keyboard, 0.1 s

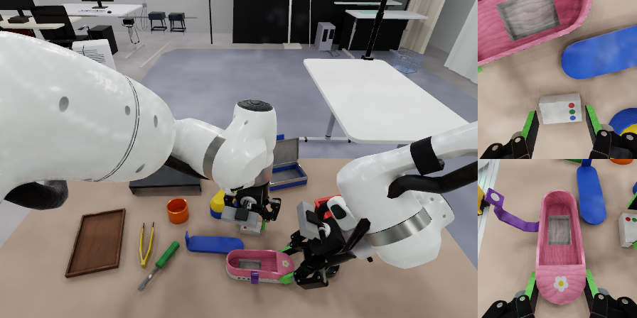R 111 576 334, -72 70 4, 4 -1 100, 59. L 39 569 456, 1 100 1, -98 1 21, 64. Camera 599, 1 61 79, 100 -1 0

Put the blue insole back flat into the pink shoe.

R> x40 L> a6 r6 s2 q6 x4
